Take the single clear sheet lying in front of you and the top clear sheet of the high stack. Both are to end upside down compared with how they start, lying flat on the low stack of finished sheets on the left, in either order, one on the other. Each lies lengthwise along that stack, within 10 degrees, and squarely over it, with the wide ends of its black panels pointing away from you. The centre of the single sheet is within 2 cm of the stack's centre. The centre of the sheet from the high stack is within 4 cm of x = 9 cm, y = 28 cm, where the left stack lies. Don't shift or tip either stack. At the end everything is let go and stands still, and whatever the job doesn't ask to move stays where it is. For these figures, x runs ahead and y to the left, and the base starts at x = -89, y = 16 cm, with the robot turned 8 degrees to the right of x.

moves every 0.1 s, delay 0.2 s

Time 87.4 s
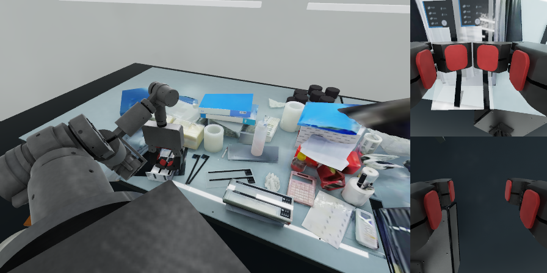C538 R621722204513599511564500423106e577628132 L453689427500600501596500473000e420607375 E550539

L501500504
L501500503
L501499503
L501499503
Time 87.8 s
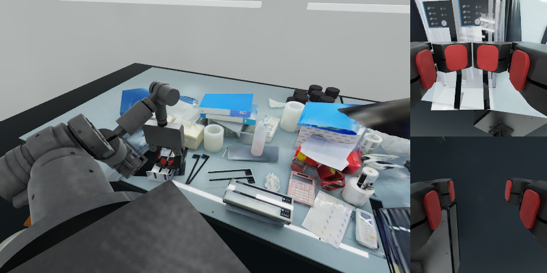C538 R621722204513599511564500423106e577628132 L453689429500600501596500473000e420606376 E550539

L500500503
L501500503
L501500503
L501499503
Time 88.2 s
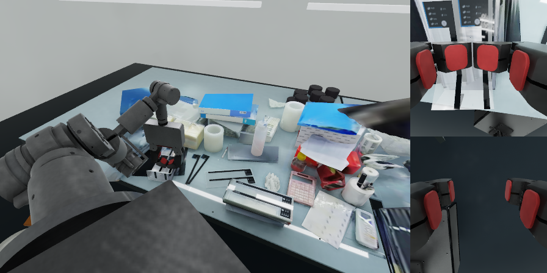C538 R621722204513599511564500423106e577628132 L454689430500600501596500473000e421605377 E550539

L500499503
L501500504
L501500504
L501499504
